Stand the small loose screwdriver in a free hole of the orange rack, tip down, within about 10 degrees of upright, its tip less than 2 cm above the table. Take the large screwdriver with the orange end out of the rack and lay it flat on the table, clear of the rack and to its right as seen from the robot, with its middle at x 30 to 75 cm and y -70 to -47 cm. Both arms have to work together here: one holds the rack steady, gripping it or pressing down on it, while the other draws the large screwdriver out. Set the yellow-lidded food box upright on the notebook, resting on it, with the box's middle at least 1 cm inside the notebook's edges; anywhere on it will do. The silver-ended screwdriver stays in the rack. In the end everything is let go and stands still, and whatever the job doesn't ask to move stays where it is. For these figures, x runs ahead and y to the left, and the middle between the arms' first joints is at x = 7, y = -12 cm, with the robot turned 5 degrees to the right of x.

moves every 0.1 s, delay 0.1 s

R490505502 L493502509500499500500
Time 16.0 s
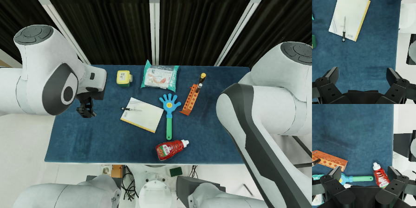C567 R565643298500600499493499400085e559557180 L443642307501600498496498400085e435557190

R481511505500500498500 L487505518500498499500
R469518507500501497500 L478508528500497499500
R459525509499501497500 L471512536499496499500
R453530510499502497500 L465515542498496499500
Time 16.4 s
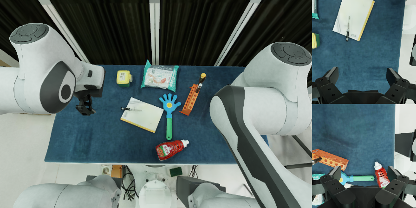C567 R561644299503600500494500400085e558557181 L441642311503600501499501400085e435556193

R452531511498502498500 L463516545497496500500
R453531511498502498500 L463517546497497500500
R454530512498502498500 L463516545497497501500
R455529512498502498500 L464516545497497501500
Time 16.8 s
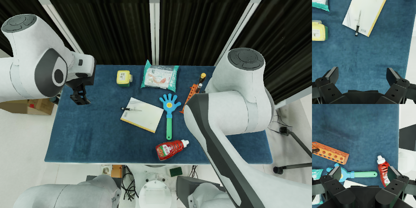C567 R548651301507600500493501400085e557555187 L433645322505600501504501400085e435552205

R454527513498502498500 L464515544497497501500
R452525514498502498500 L464515544498497500500
R451524515498502498500 L464515544498497500500
R451524515498502498500 L464515544498497500500
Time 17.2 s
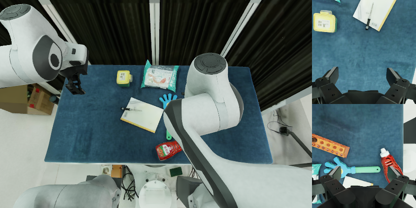C567 R536658304511599500492501400085e556552195 L424649333506600501509501400085e434549219

R451525516498502498500 L466515544498497499500
R453525516498502497500 L467516544499497498500
R454525517498501497500 L468516544499497498500
R454526517498501496500 L468516544499496497500
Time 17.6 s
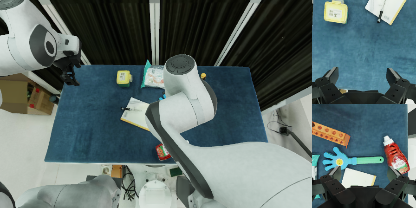C567 R523663307513599500491501400085e553550206 L415651345505600501513501401085e433550232

R454526518498501496500 L468516545499496497500
R453526518498501496500 L468516545499496497500
R452526518498501497500 L468517546499497498500
R452526518498502497500 L470516543499497498500
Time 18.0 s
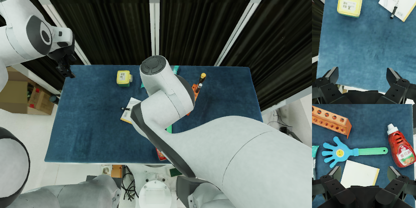C567 R510669311517598500491501400085e551550220 L406654356507600502518501402085e431552245

R452526518498502497500 L472515540499497498500
R452527517498502497500 L480512529499498498500
R453527516497501496500 L487509519
R453527516497501496500 L493506510
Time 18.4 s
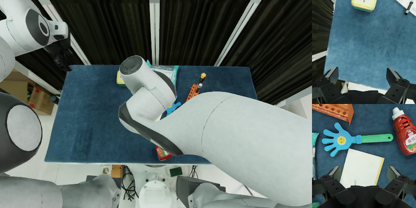C567 R497675315520598500490502401085e549553235 L399658366507600503521501402085e430556256

R453526516497502496500 L497503504499501497500
R453527517498502496500 L498502501499501497500
R454527517498502495500 L498502500499501497500
R455528518498502495488 L498503499
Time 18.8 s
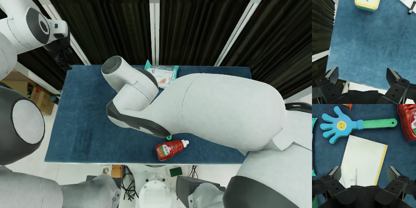C567 R484681318522597499489501401085e545558249 L398658368507600503522502402085e429557258

R456528519498502495488 L497503500
R457529520499502495476 L498503501
R457530521499502494487 L499503502
R459530520499502494482 L500502502
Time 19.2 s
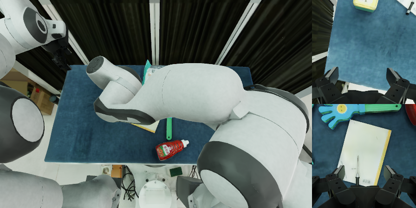C567 R471687322525597497489500401066e538567261 L397658368509600502521500402085e429557259

R463528519500502495494
R469525517500501495494
R476522515500501496500
R481518514501501496500 L501499499
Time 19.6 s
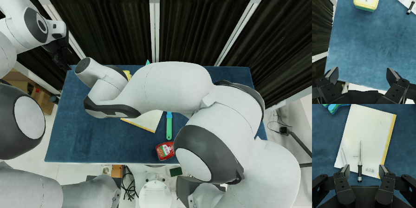C567 R461693326528596496488499401054e531577268 L397659368509600502521500402085e429557260

R485515512501501496500 L501499499
R488512511501501496500 L501499499
R489511509501501496500 L501499499
R490511508501501497500 L501499499
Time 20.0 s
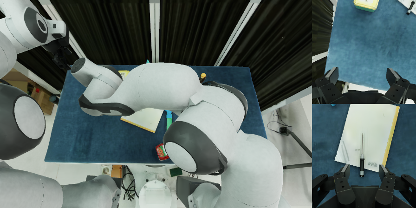C567 R457696328530595495488499401054e527582271 L397659368509600502521500402085e429557260

R492510507502501497500 L501499499
R493510507502501497500 L501499499
R493510507502501496500 L501499499
R495509506501501497500 L501499499
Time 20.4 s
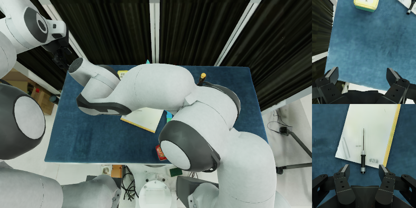C567 R454698329530595495487499401054e525585272 L397659368509600502521500402085e429557260

R496508505501501497500 L501499499
R498507505501501497500
R499506504501501497500
R500505504502501497500
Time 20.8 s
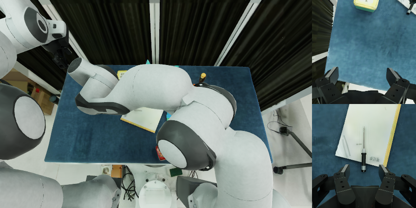C567 R453699329531595495487499401054e523586273 L397659368509600502521500402085e429557260

R500505503502500497500
R499505502
R499504501
R499502501
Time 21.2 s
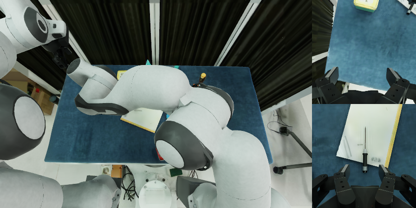C567 R453700330533594496487500401054e522587273 L397659368509600502521500402085e429557260

hold
R501499502
R501498501
hold
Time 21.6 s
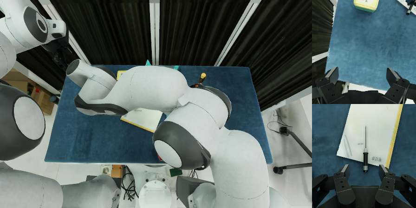C567 R452700330533594496487501401054e522588273 L397659368509600502521500402085e429557260

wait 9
R502511498499500499500
R504522497499500497500
R507533496
R510542497
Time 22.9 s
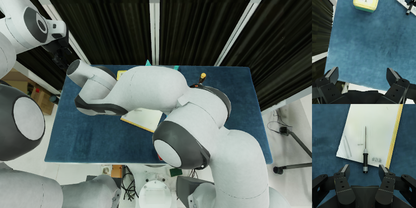C567 R453702330534594496487500401054e521589273 L397659368509600502521500402085e429557259

R510539498
R508531498
R504519500
R501509501
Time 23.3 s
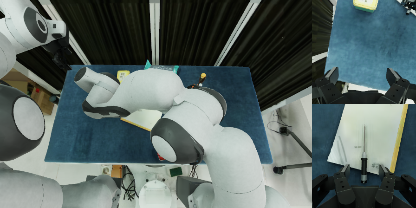C567 R457712329536593494487499401054e521593275 L397659368509600502521500402085e429557259

R499503502
R498502502
R499502502502501501460
R499502502502501501460
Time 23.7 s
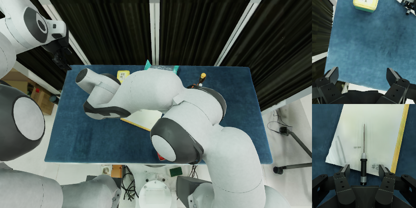C567 R457713328536593494487499401053e521593276 L397659368509600502521500402085e429557259

R500502501502501500460
R501502500501501500463
R501501499501500500478
R500500499500500500488
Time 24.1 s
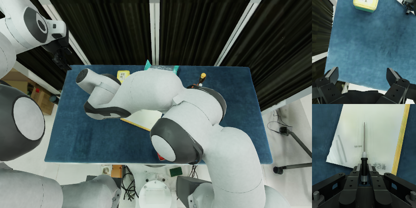C567 R457714329536593495486500401011e520593276 L397659368509600502521500402085e429557259

R501500499500500500490
R501500499500500500490
R501500499500500500490
hold
hold
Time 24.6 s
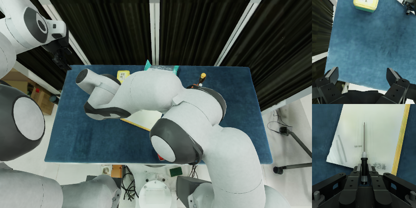C567 R457714329536593496486500401010e520593275 L397659368509600502521500402085e429557259

hold
R502489500500500501490 L506509504500494501500
R503478501 L511518508499487501500
R513469506501500509490 L520527511499480502500
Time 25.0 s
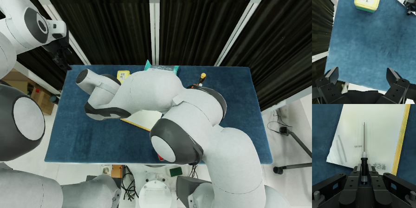C567 R457713329536593496487501401010e521592275 L398659368509600503524500403085e429557260

R522463510502500517490 L527534514498476502500
R533461510501500523490 L532537515498474502500
R544461508500499526490 L534538514498473502500
R548463503500499526490 L535535511498473502500
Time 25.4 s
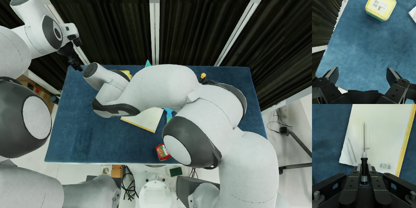C567 R460706334520598500486503401010e529583273 L406667371507600504547500412085e431558262

R548465499501498526490 L535533509498473503500
R545467496502498525490 L536529506498473503500
R542468495502498524490 L536528504498473503500
R540469496503498523490 L536527502498473503500
